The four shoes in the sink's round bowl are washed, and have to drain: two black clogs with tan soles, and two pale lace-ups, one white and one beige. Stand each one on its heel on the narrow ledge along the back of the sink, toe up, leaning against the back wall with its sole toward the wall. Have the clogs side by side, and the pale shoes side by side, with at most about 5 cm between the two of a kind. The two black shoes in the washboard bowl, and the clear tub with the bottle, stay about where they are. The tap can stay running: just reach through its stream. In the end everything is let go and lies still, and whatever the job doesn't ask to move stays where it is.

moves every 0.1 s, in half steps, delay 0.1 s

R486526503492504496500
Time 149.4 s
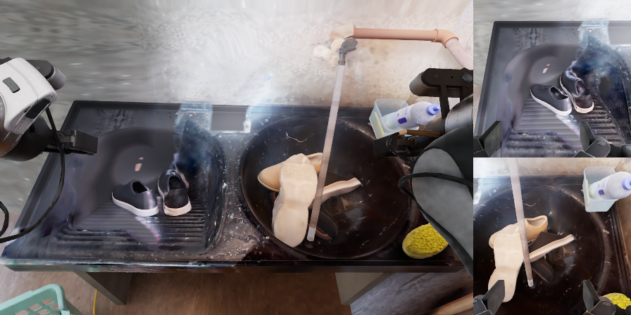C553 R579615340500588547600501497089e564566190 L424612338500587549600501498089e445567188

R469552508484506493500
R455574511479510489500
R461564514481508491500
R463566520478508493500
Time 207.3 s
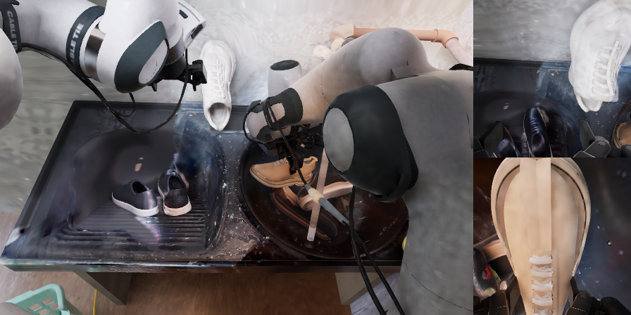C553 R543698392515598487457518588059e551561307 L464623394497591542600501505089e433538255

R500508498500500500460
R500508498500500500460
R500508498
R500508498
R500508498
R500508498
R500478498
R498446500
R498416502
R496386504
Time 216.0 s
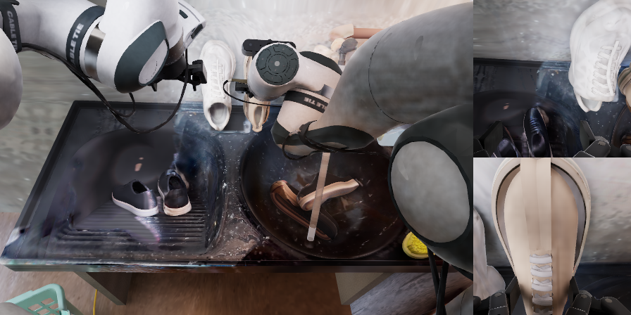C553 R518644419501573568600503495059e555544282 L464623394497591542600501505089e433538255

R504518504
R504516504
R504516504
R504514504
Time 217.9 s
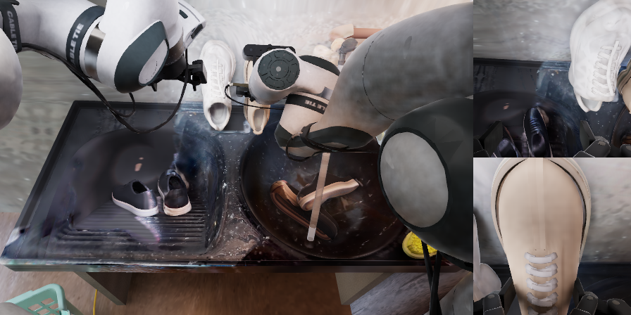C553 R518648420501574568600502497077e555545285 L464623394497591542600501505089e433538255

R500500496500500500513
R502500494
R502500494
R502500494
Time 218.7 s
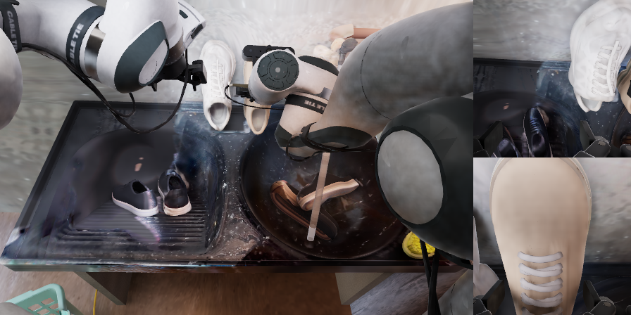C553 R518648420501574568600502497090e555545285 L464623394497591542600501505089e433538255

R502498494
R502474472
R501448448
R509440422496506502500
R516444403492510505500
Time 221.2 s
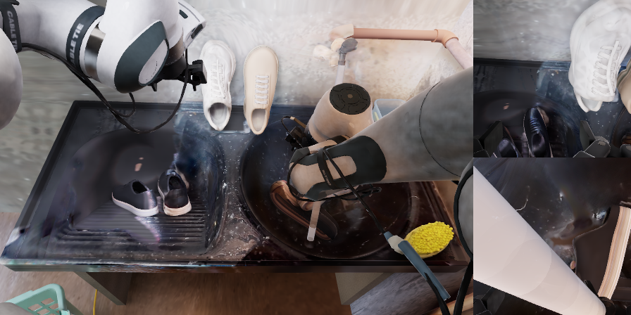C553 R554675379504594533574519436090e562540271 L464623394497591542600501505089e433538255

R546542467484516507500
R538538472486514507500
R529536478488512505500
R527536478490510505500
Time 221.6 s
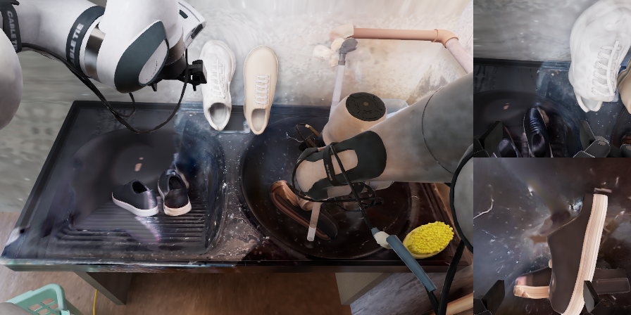C553 R560680375503596527566518427090e563540273 L464623394497591542600501505089e433538255

R525534480490508505500
R523528483492506503500
R519524489494504504500
R517522491494504504500
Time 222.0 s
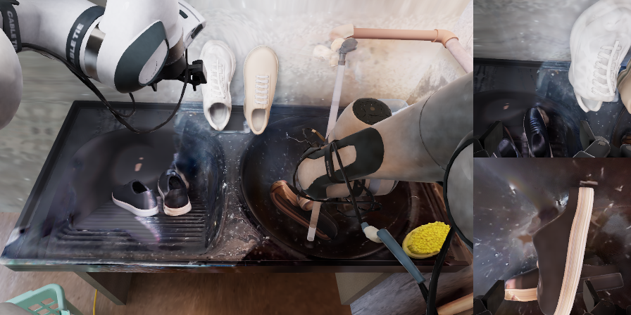C553 R563684372502597524562517423090e563541274 L464623394497591542600501505089e433538255

R517520491494504504500
R517520491494504504500
R514518493494502502500
R510516495
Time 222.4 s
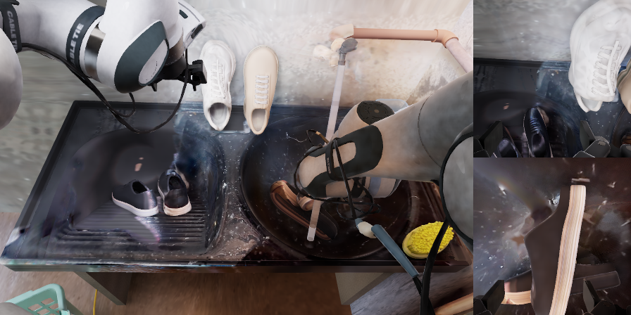C553 R565685371502597522559517421090e563541275 L464623394497591542600501505089e433538255

R506512496
R504510498
R504508498
R504508498
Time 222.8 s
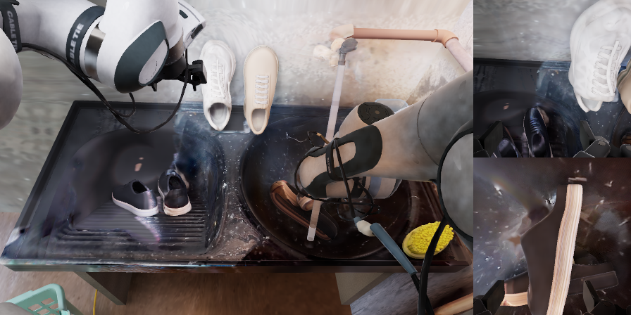C553 R566686371502598522559517421090e563541276 L464623394497591542600501505089e433538255

R504506500
R502504500
hold
R498500504
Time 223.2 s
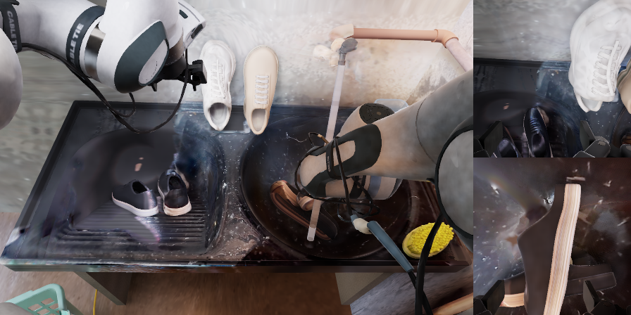C553 R566687370502598521559516421090e563541277 L464623394497591542600501505089e433538255

R498498504
R498498504
hold
hold
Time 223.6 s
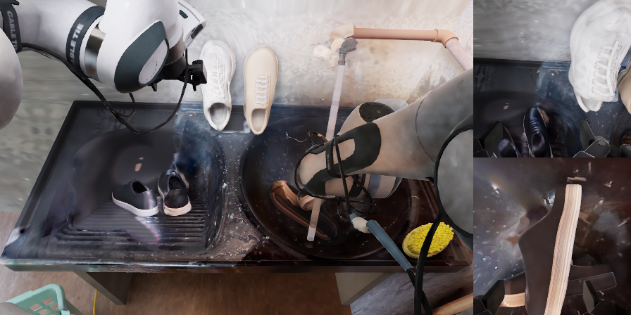C553 R566687371501598521559516421090e563542277 L464623394497591542600501505089e433538255

hold
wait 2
R500506500500508502500
R498512502500514504500
R498520504500514504500
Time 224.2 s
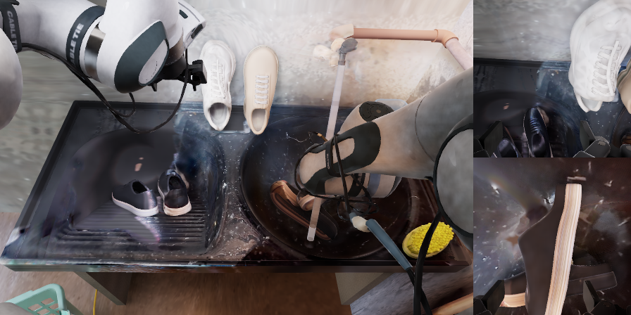C553 R566687371501598520558516420090e562542278 L464623394497591542600501505089e433538255

R498526508500510502500
R499540512500506500500
R501550516
R503552520
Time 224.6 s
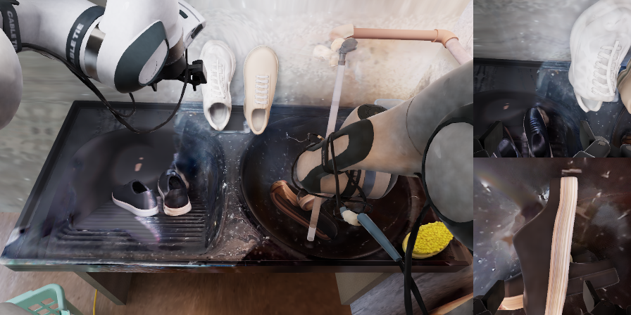C553 R565691371500598518554515417090e562543281 L464623394497591542600501505089e433538255

R505542518
R505536518
R505528518
R505524516506500498500
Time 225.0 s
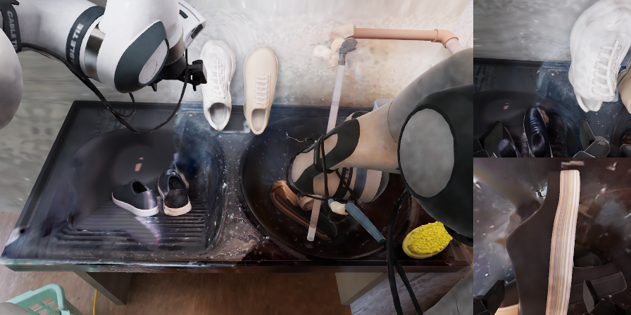C553 R565698372501598517554514417090e561546288 L464623394497591542600501505089e433538255

R505522514506500498500
R505520514
R505520512
R505520512
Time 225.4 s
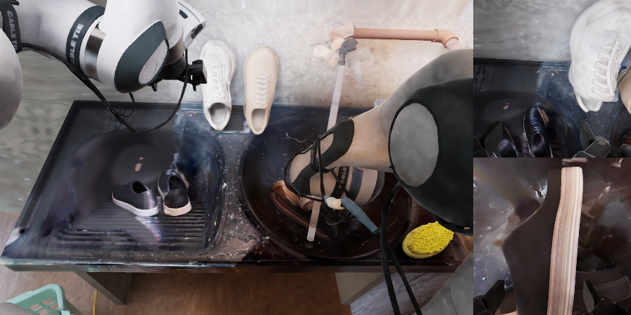C553 R566701373500598518554515417090e560548291 L464623394497591542600501505089e433538255

R503516512
R503510510
R503504510
R503500510
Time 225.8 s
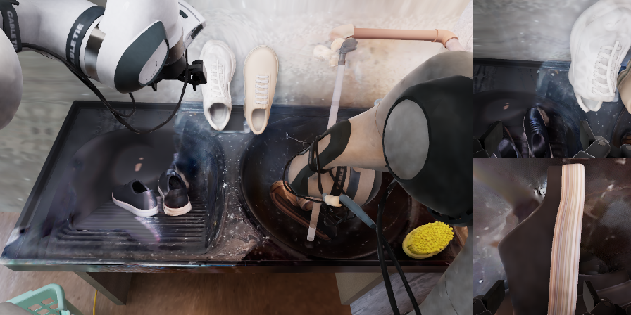C553 R565703373501598517554514417090e560549293 L464623394497591542600501505089e433538255

R505498508
R505498508
R504498504
hold
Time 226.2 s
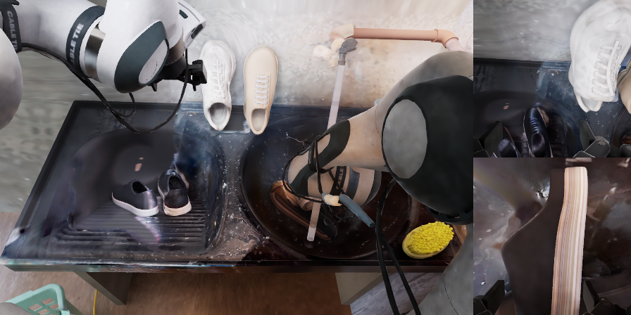C553 R566703374501598519554516417090e560549294 L464623394497591542600501505089e433538255

hold
hold
R500500496
R500500496
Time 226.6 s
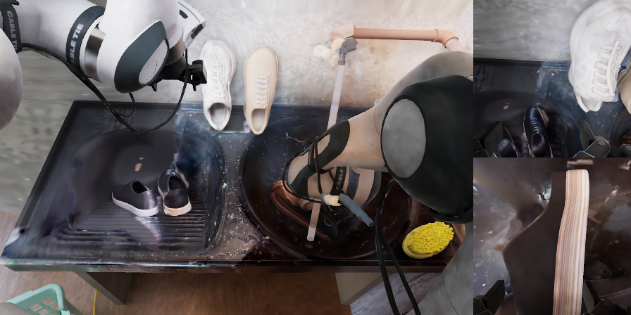C553 R566703374501598520554516417090e560549294 L464623394497591542600501505089e433538255

R500500496
R498500496
hold
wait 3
R500498500500500500460
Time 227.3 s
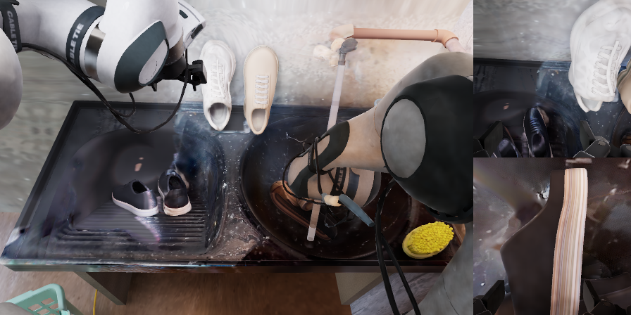C553 R566703374501598520554516418090e560549294 L464623394497591542600501505089e433538255

R500498500500500500460
R500498500500500500460
R502500496500500500460
R504502496498500500460
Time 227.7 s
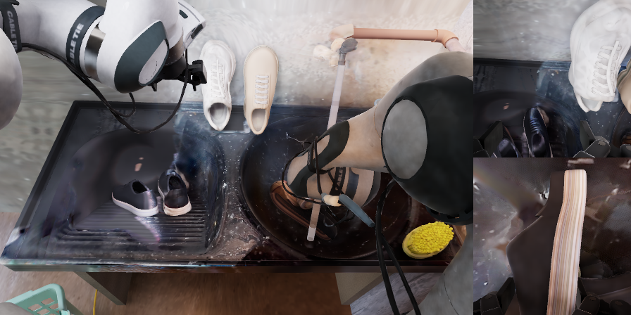C553 R566702375501598521554517417071e560549294 L464623394497591542600501505089e433538255

R504504496498500500460
R504504496498500500460
R504504496
R504502496
R504502496
R504504496
R504472494
R502442492
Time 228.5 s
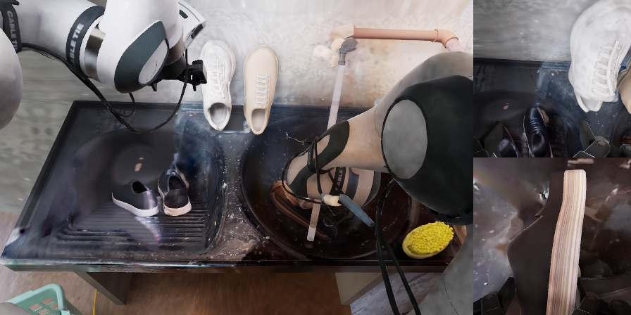C553 R566702375501598521554517417070e560548292 L464623394497591542600501505089e433538255

R503410490
R498382492502502502460
R488398495504502502460
R482424495504504504460
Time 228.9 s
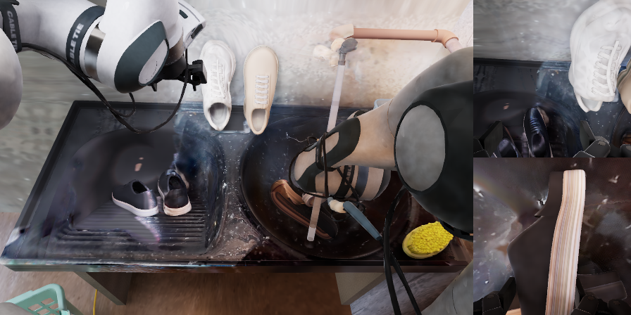C553 R568693374502598519556515418069e561545286 L464623394497591542600501505089e433538255

R480454493
R484474495
R486480501
R486480505
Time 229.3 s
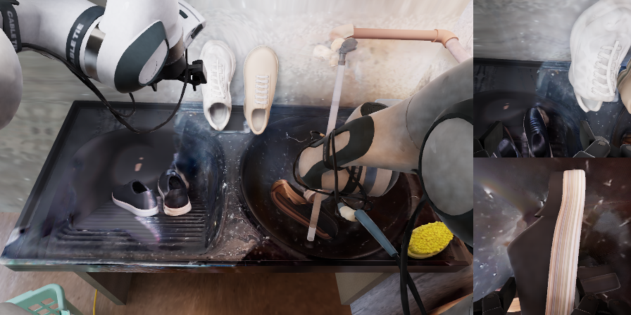C553 R568690372501598519555515418069e562543280 L464623394497591542600501505089e433538255

R488480505
R492482505
R498488502
R500496500
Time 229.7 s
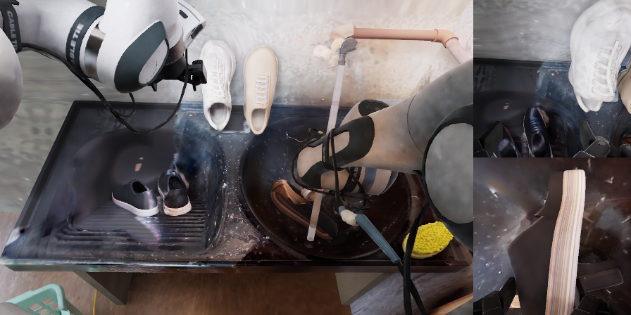C553 R566687373500598520554517417069e562542279 L464623394497591542600501505089e433538255

hold
R502504498
R500504500
hold
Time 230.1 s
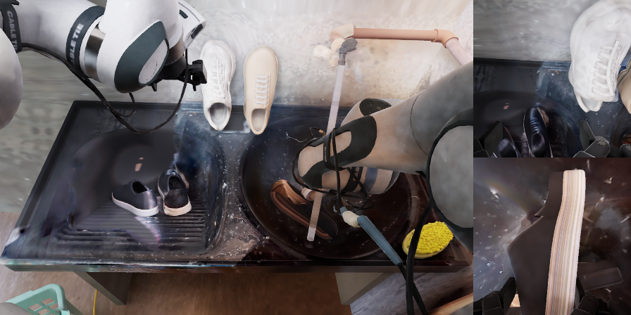C553 R566687373500598520554517417069e562542278 L464623394497591542600501505089e433538255

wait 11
R482478501500488504490 L515500491495496490500
R462454500499478512490 L529500482491492479500
R454442497499474514490 L535500478488490473500
R442424494499468520490 L552500471486490469500
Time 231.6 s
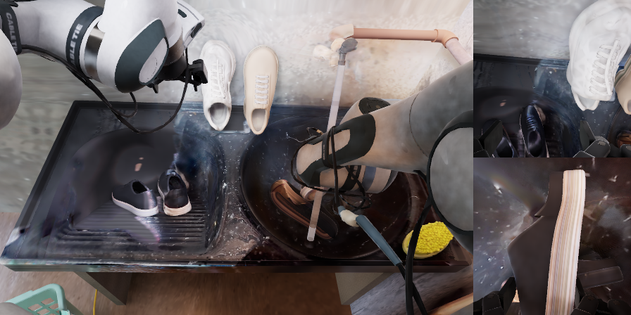C553 R562685373497598519558517421069e562541276 L466623392501592540600495509089e432538254

R438414492499464524490 L564500468484490465500
R446422491499468522490 L560500474486494469500
R442418490499466524490 L566500472486494469500
R439416488499466524490 L572500472486494467500
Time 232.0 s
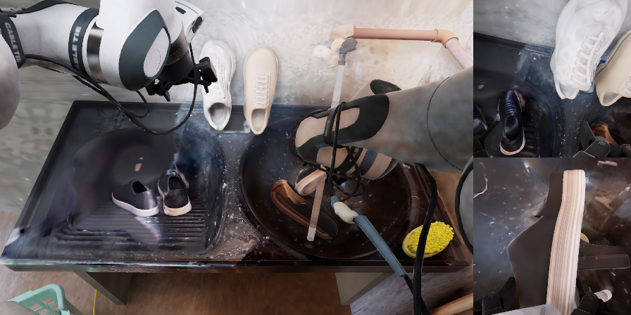C553 R555675372485598516568522430069e563540269 L475623388513593534597481515089e432538254

R441424488499468524490 L568498474488494469500
R439418488501468524490 L566496474486494467500
R437414488500466526490 L566496472486494467500
R441418488500468526490 L560494474486494469500
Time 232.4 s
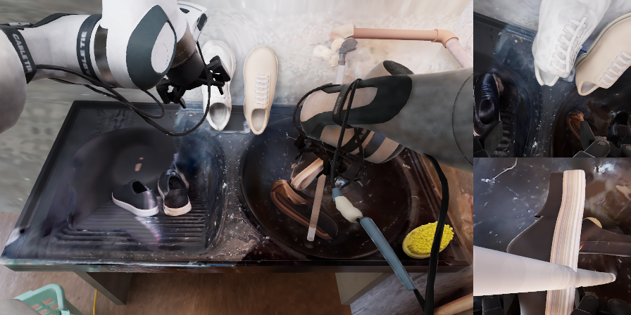C553 R547666370474596511575527440069e565538263 L484624384525592529592468522089e432538254

R443412488502468528490 L558492474486494469500
R443408486502468528490 L556490473486494467500
R443408484502468528490 L554488475488494467500
R441404482502468528490 L550488475488494467500
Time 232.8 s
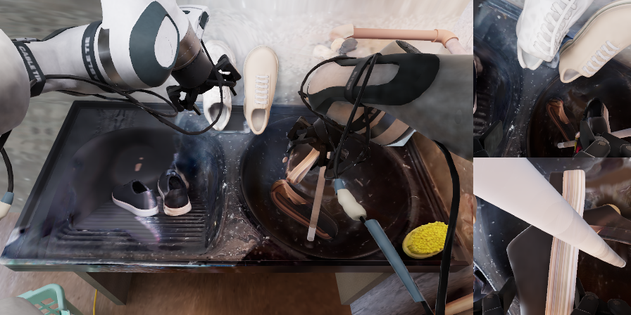C553 R540655368463593505580535451069e566538259 L492623381537590524585457530089e431538254

R441402480504468528490 L546488473488494467500
R441400480504468528490 L544488471488494467500
R455424485505478522490 L531490478491498475500
R453422485505478522490 L529488478491498475500
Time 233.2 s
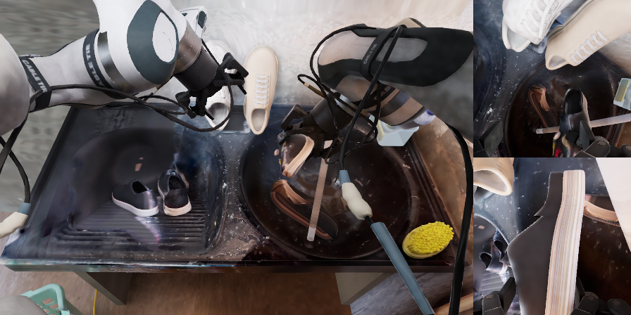C553 R533643365453588499582543463069e567538255 L499621378548585520577448538089e430538254

R449420481505476522490 L529486478492498473500
R445416479505472524490 L531486478492496471500
R453426483505476522490 L525490482493498478500
R459432487505480520490 L523492483495498480500
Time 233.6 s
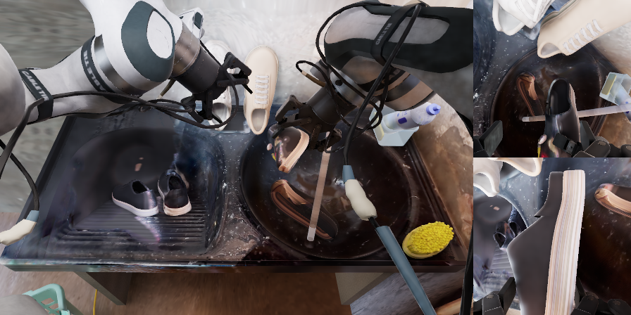C553 R527634362448585494582549472069e568538253 L503620375557581517569442543089e429538254

R463440490503482518490 L521494485497498480500
R465446490503482518490 L521494487497498482500
R466450492503484516490 L517496489499498484500
R470454494503486516490 L514496493499500486500
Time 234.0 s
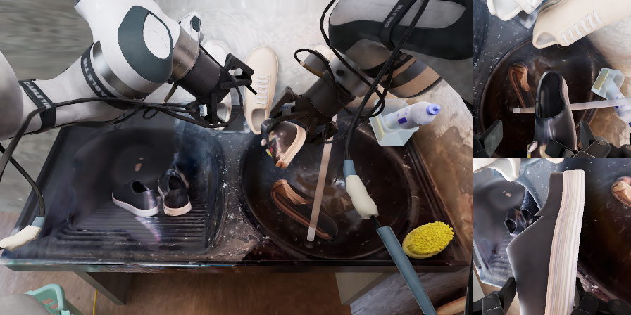C553 R524628360444582490582553478069e568538252 L505619373562577515564439547089e428538253

R472460496503488514490 L512496495501500486500
R474462496503490514490 L510496497501500488500
R476464497503490514490 L508496497501500488500
R476464497503492514490 L508496497503500490500
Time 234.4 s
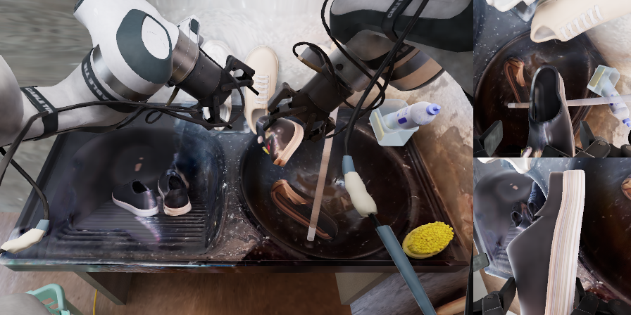C553 R521625359443581488582555482069e568538252 L507619372565575515561438550089e428538253

R478466499503492514490 L508496497503500490500
R480470499503494512490 L508496498502502492500
R484474501503494512490 L506496500504502492500
R486478501503496510490 L504496502504502494500
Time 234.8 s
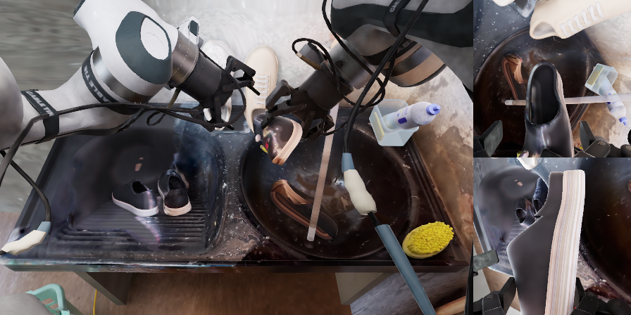C553 R520623359442580487581556483069e568538252 L508619372566574514559437551089e427538253

R488478501503496510490 L502496502504502494500
R488480501503496510490 L502496502504502494500
R488480501503496510490 L502498502504502496500
R490482501502498508490
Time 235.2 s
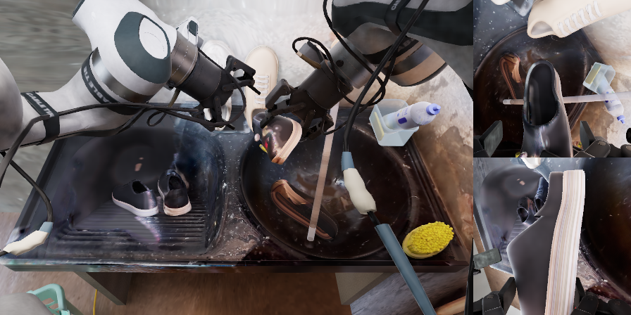C553 R519622359440579487580558485069e569538252 L508619372568572514558436550089e427538253

R494488502
R496494500
hold
hold
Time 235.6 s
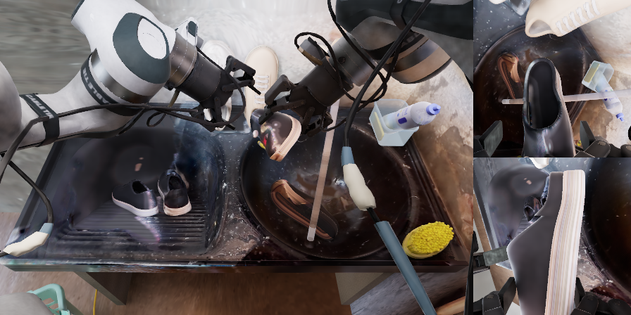C553 R519621359438577487579560485069e569538252 L508619372568572515558435549089e427538253

hold
hold
hold
hold
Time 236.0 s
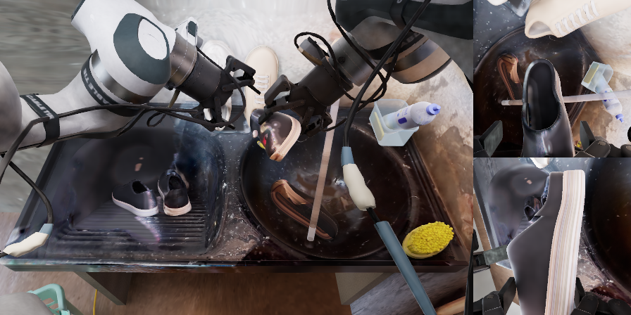C553 R518621359438577487579560486069e569538252 L508619372568572515558435549089e427538253

L506502502500504504500
L514502507499508510500
L519510509499508510500
L521516511498508508500
L527532516498506508500
L533542518498504508500
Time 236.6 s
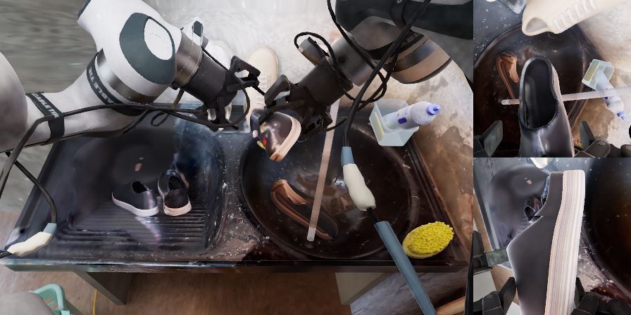C553 R518621359438577487579560486069e569538252 L511620371567573514560435547089e428538255

L537544520498502506500
L531534522
L527530524
L523524523
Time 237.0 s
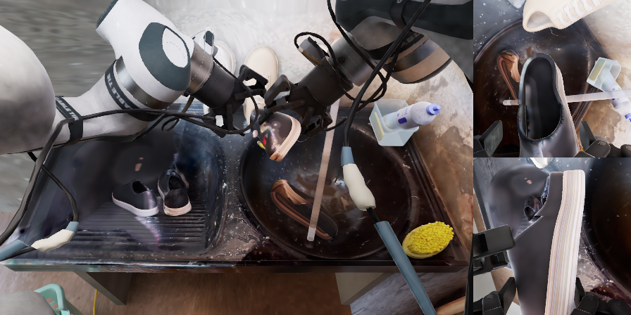C553 R518621359438577487579560486069e569538252 L514625371567574512561437547089e431538257

L523522523
L523520521
L523520521
L521520521
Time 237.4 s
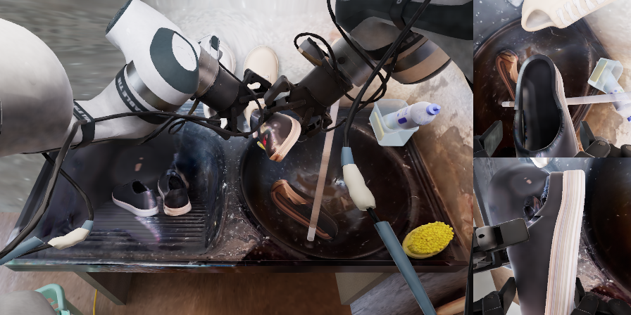C553 R518621359438577486579560485069e569538252 L517627372567574512561437547089e434538259

L521520519
L517518519
L515512519
L511508519
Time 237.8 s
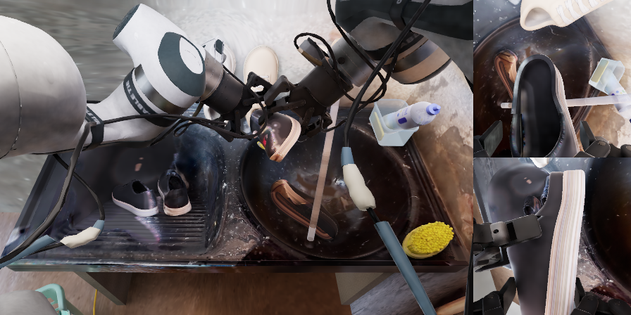C553 R518621359438577486579560485069e569538252 L518629372566574512561437547089e435538260

L509506517
L509504517
L509504517500500502460
L507506514500500502460
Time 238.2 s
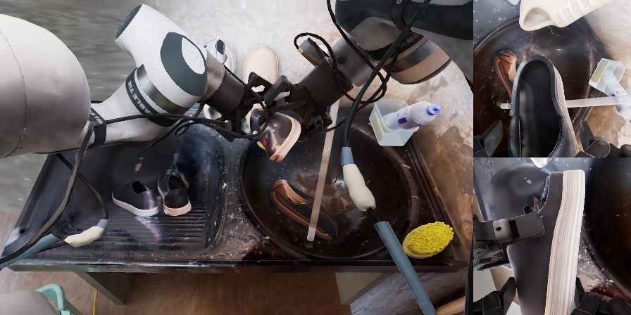C553 R518621359438577486579560485069e569538252 L519629373566574512562437547086e436538261

L505506510500500502460
L502504506500502502460
R494498498 L502500504500502500460
R492498498 L500498500500500500460
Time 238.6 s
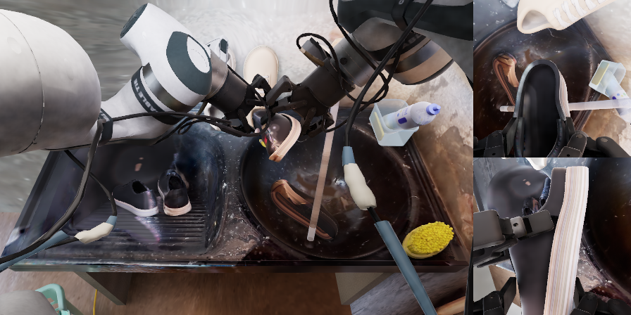C553 R520621359438577487578560484068e569538252 L519630375566574513562437547058e438538262

R490498497 L498498500500500500460
R490498497 L498500500500500500460
R490498497
R490498497
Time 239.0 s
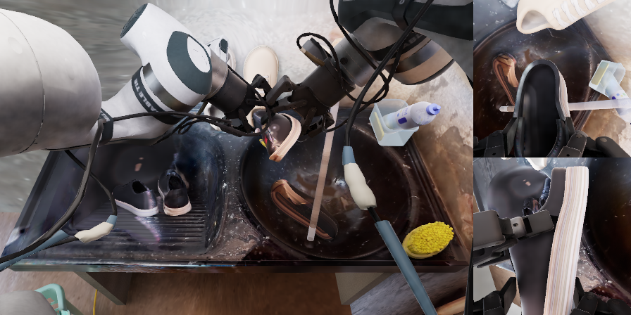C553 R520621359438577487578560484068e569538252 L519630375566574513562437547058e438538262

R492498498
R492498498
R492498498
R492498498
R492498498
R492498498
R492498498
R492498498
R492498496
R492498496
R492498496500498500522
R492498496500498500522
R492498496500498500522
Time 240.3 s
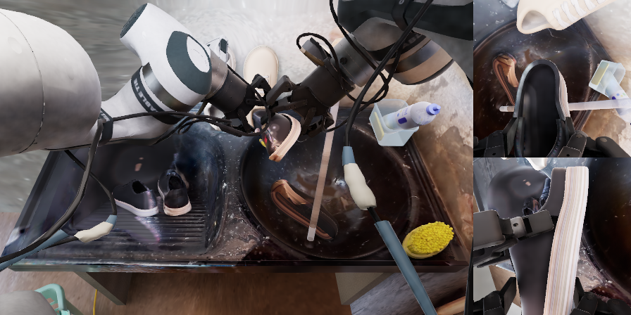C553 R519621359438578487578560485076e569538252 L519630375566574513562437547055e438538262

R492496498500498500514 L502502496498502500460
R500498502500500500505 L504500496498502500460
R508500504 L502496496498500500460
R506500504 L502496496498500500460
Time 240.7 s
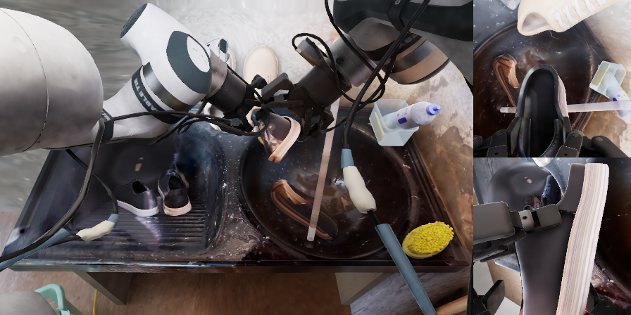C553 R518621358438578486579560486090e569538252 L519631375565575513562437547052e439539263

R506500504 L502496496
R506500504 L502496496
R506500504 L502496496
R506502504 L502496496
R506502504 L500496496
R522478507 L500496496
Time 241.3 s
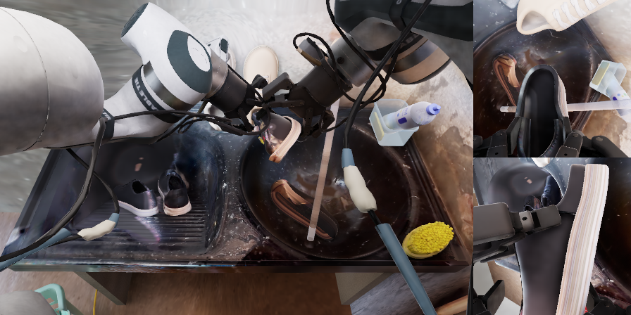C553 R518621359438577487579560486090e569538252 L519631375566575512563438547052e439539263

R539456510 L498496498
R543450511 L496498498
R555442511 L496498498
R562440510 L494498500
